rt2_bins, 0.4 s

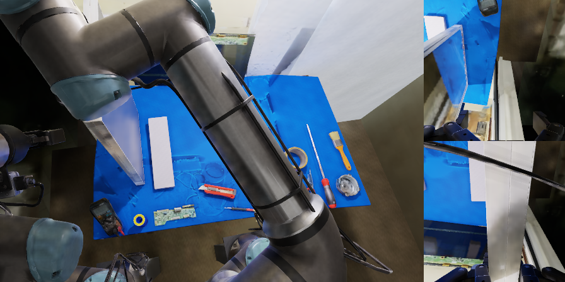R 489 130 520, 42 0 -91, 0 100 1, 32. L 369 290 419, 49 1 -87, -2 100 0, 87. Camera 82 -8 983, 36 -15 -92, -19 -98 9

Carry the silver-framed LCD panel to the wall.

0 129 126 150 128 128 127 255 128 128 128 128 128 128 1
